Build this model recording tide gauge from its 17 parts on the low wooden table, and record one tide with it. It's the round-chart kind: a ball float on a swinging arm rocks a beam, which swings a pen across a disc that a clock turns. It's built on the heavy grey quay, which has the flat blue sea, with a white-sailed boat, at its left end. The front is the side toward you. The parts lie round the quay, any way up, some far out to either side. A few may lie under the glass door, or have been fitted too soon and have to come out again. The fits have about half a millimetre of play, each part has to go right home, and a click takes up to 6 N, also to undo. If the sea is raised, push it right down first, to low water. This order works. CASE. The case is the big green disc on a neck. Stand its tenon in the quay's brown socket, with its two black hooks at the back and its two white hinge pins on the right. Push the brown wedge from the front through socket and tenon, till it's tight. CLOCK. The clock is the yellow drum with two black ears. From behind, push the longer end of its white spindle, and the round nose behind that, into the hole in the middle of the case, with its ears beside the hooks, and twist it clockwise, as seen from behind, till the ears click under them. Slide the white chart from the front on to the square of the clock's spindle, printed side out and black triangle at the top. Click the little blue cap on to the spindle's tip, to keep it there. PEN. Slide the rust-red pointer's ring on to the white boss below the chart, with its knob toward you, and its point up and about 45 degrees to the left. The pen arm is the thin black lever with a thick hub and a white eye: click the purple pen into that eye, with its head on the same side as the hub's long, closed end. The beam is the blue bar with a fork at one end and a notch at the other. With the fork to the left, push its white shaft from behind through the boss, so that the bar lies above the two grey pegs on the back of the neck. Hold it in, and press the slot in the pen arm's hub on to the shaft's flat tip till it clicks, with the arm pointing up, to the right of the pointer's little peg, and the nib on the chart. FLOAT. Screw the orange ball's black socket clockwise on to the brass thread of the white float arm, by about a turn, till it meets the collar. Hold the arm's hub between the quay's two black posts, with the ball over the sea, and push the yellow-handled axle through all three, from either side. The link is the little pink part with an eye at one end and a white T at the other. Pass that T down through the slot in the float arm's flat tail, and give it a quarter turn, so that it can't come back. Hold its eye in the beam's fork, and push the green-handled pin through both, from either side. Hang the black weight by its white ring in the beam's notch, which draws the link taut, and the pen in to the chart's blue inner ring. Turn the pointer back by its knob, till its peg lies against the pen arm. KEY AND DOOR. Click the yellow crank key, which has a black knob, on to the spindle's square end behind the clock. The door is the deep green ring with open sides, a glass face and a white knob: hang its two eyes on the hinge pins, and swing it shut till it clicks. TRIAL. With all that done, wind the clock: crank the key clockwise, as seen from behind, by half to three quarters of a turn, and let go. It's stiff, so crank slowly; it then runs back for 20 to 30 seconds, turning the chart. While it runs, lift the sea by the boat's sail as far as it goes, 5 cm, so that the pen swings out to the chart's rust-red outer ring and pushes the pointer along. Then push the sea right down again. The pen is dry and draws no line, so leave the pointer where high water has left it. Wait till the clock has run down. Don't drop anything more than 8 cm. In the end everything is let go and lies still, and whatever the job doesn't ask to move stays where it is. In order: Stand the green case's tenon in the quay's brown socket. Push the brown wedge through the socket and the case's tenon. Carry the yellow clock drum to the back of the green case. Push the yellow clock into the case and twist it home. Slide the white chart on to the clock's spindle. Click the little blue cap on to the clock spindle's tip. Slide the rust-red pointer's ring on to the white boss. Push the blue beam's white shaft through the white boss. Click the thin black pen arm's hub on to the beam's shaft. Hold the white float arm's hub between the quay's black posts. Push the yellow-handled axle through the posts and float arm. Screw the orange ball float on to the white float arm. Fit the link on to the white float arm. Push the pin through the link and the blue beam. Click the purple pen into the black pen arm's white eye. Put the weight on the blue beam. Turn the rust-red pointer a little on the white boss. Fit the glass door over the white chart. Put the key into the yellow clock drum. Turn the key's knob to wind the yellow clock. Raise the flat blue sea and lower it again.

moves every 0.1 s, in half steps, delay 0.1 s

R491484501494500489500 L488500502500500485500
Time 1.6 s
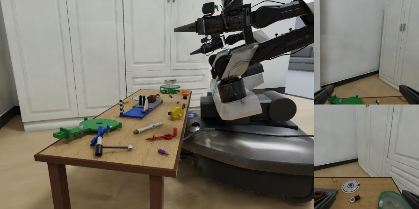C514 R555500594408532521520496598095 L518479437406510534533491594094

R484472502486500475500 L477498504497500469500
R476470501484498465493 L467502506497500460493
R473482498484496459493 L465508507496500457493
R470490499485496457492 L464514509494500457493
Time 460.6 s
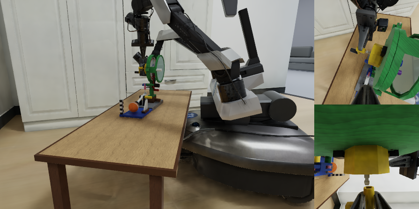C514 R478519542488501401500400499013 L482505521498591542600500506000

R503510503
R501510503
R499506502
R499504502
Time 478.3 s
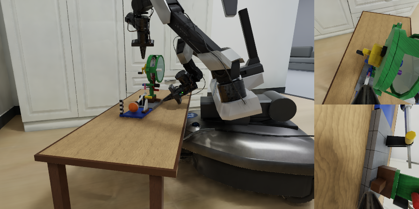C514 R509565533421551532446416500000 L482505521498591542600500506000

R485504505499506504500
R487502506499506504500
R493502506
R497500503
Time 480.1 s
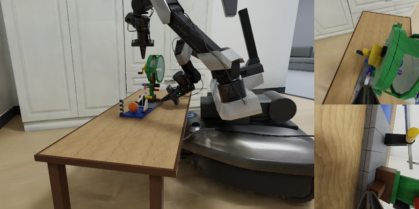C514 R506566534421550534447415501000 L482505521498590542600500506000

R484494507496502505500
R487496506496502505500
R487498506497504503500
R486494503
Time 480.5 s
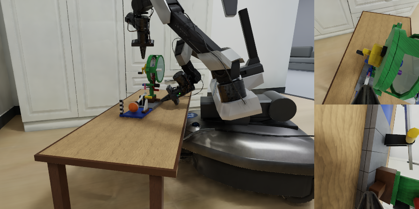C514 R506566534420550534447415500000 L482505521498590542600500506000

R485488500
R485488505496504505500
R486490507496504505500
R488494508496504505500
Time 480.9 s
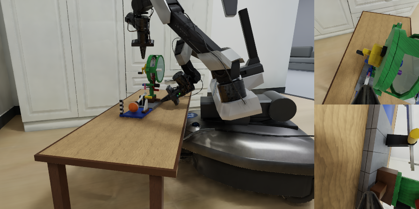C514 R506566534421550534446416500000 L482505521498590542600500506000

R487496506497504503500
R487496506
R488496508
R488494508
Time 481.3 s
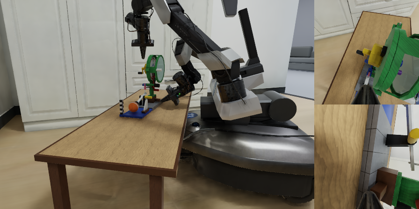C514 R506566534420550534447415501000 L482505521498590542600500506000

R488494508
R488494508
R488494508
R488494508
R488494508
R488494508
R488494508
R488494508
R488494508
R488494508
R497496503499502502500 L500516474491506501514
R506500500 L501534449483512504508
R514502497500500500500 L497538436481512503505
R518496499501498498514 L497536436481512503500
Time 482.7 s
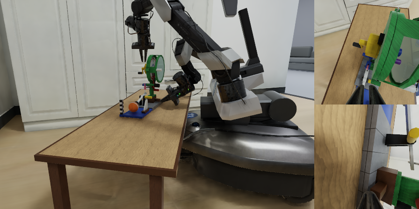C514 R506566534420550534447415502000 L483510516500593536600501499008

R522490500501498498505 L498540439483514504505
R521488502 L503546443481514503505
R516478513499498497500 L502552447481512503510
R514470525497500497505 L500556452483512504507
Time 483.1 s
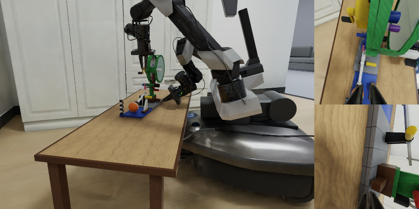C514 R509565535421550534447415502001 L484518505501597524599503488013

R509464532494502498506 L501558453484512502500
R506454539491504496507 L502562458483510500500
R507446548489506496506 L500564461484510502500
R505438552488508497500 L501570464484512502500
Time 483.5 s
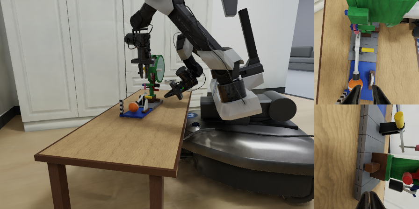C514 R512560541423554533445417507004 L484529497500599514598503478018

R501432552484510496500 L506576464483512500500
R500432554481512493500 L505576465483512500500
R497426555478514496500 L505574465483510500500
R494422553475516497500 L503548477489506500500
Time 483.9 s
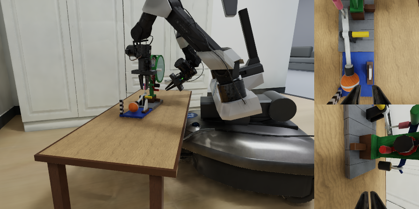C514 R514550550428562532441422518005 L485542491499600504595502469018

R493422555473518493500 L502522490
R490430546476516495500 L499504497
R484426545475518499506
R486426546470520494506
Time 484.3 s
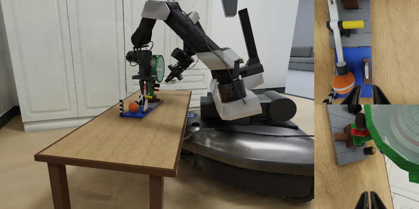C514 R514540559436572529437430535006 L486547489500600500595500468018

R490444537479516498500
R485440537477518499500
R491446538471520491500
R486434546467524491505
